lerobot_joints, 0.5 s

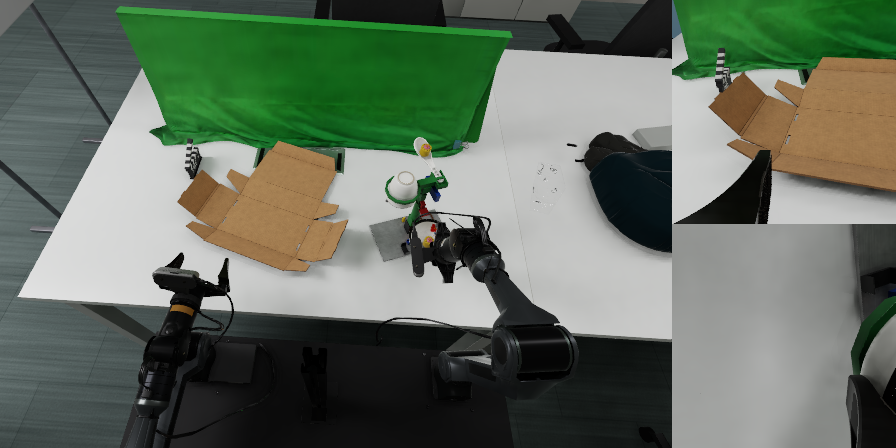R joints 6 77 -42 2 42 -94, 269 -263 99, 31 5 -95, 94 13 31, 8. L joints -1 2 1 0 14 5, 185 299 155, 97 0 -23, -2 -100 -8, 100. Camera -167 -20 934, 52 2 -85, 7 -100 2
{"right_j1.pos": 6.3, "right_j2.pos": 76.5, "right_j3.pos": -41.9, "right_j4.pos": 2.2, "right_j5.pos": 42.3, "right_j6.pos": -93.8, "right_grip.pos": 8, "left_j1.pos": -0.9, "left_j2.pos": 1.8, "left_j3.pos": 0.9, "left_j4.pos": 0.5, "left_j5.pos": 14.4, "left_j6.pos": 4.6, "left_grip.pos": 100}

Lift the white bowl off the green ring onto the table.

{"right_j1.pos": -9.3, "right_j2.pos": 76.8, "right_j3.pos": -46.0, "right_j4.pos": 2.2, "right_j5.pos": 47.3, "right_j6.pos": -94.5, "right_grip.pos": 0, "left_j1.pos": -0.9, "left_j2.pos": 1.8, "left_j3.pos": 0.9, "left_j4.pos": 0.5, "left_j5.pos": 14.4, "left_j6.pos": 4.6, "left_grip.pos": 100}
